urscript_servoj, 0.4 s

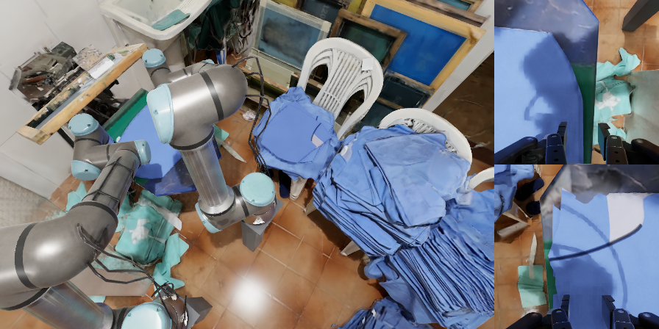R joints 65 -72 111 -129 -90 -28, 543 -364 58, 1 0 -100, -4 100 0, 39. L joints 47 -68 105 -127 -90 -51, 509 -42 63, 0 0 -100, -15 99 0, 38. Camera -167 22 1081, 26 -33 -91, -79 -61 0
servoj([1.1276, -1.2494, 1.9356, -2.2599, -1.5684, -0.4821]) # right
rq_move(142) # right
servoj([0.8274, -1.1874, 1.8286, -2.2115, -1.5734, -0.8933]) # left
rq_move(145) # left

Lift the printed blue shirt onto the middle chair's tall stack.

servoj([1.1256, -1.2440, 1.9418, -2.2704, -1.5684, -0.4819]) # right
servoj([0.8309, -1.1710, 1.8252, -2.2229, -1.5780, -0.8897]) # left
